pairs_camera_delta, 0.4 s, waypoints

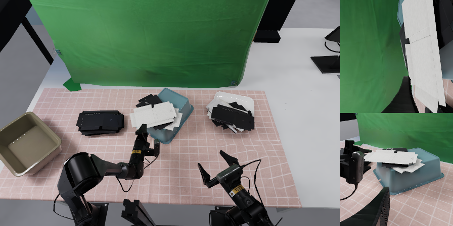R 160 182 748, -48 -62 61, 87 -41 27, 100. L -121 87 930, 10 -68 73, -5 73 68, 59. Camera 941, 0 -56 -83

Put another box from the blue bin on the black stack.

R: position x=+0 y=+0 z=+0 rotation rx=+0.0 ry=-0.1 rz=+0.1 | L: position x=+6 y=-28 z=+23 rotation rx=-0.6 ry=+0.6 rz=+0.6 grip=+1
